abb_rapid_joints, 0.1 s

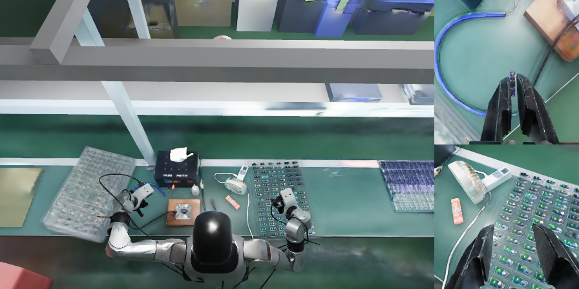R joints 2 -46 -48 -43 14 81 70, 230 -264 156, 70 35 -62, 43 -90 -2, 39. L joints -21 119 -37 -6 -60 24 -54, 214 309 104, 20 -24 -95, -73 -68 2, 5. Camera -96 2 1186, 50 -1 -87, 0 -100 1
T_ROB_R: MoveAbsJ [2.4,-46.4,-47.5,-42.7,14.2,80.7,70.4], vmax, fine, tool0;
T_ROB_R: g_MoveTo 39.1;
T_ROB_L: MoveAbsJ [-20.8,119.2,-36.6,-5.8,-60.3,23.8,-54.0], vmax, fine, tool0;
T_ROB_L: g_MoveTo 4.8;

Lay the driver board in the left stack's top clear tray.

T_ROB_R: MoveAbsJ [0.3,-44.3,-41.3,-47.7,18.2,82.5,67.9], vmax, fine, tool0;
T_ROB_R: g_MoveTo 25.4;
T_ROB_L: MoveAbsJ [-25.5,116.4,-37.7,-0.8,-59.4,31.7,-55.0], vmax, fine, tool0;
T_ROB_L: g_MoveTo 0.0;
